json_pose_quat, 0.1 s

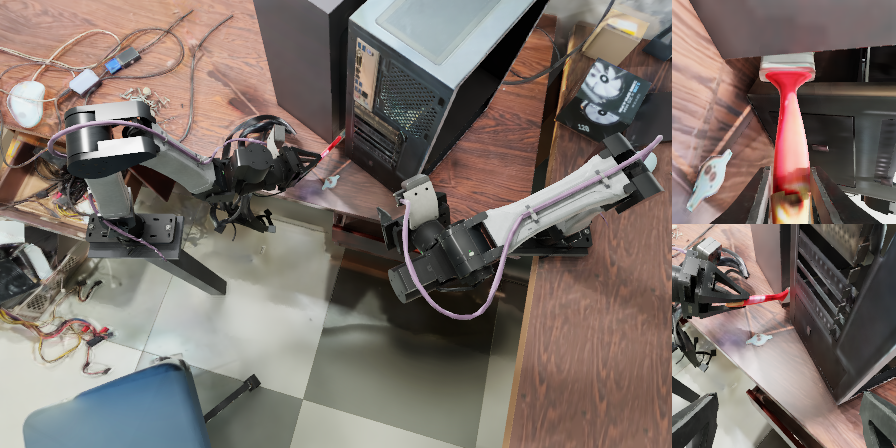R -5 -117 222, 77 39 -51, 46 -89 0, 74. L 153 56 78, 47 -80 -39, 7 -40 91, 19. Camera -287 -6 979, 30 1 -95, 1 -100 -1
{"right": {"position": [-0.005, -0.117, 0.222], "rotation": [0.115, -0.845, -0.204, -0.481], "gripper": 0.074}, "left": {"position": [0.153, 0.056, 0.078], "rotation": [0.523, 0.817, 0.162, 0.182], "gripper": 0.019}}

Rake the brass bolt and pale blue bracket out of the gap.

{"right": {"gripper": 0.075}, "left": {"position": [0.151, 0.059, 0.080], "rotation": [0.517, 0.821, 0.168, 0.173], "gripper": 0.000}}
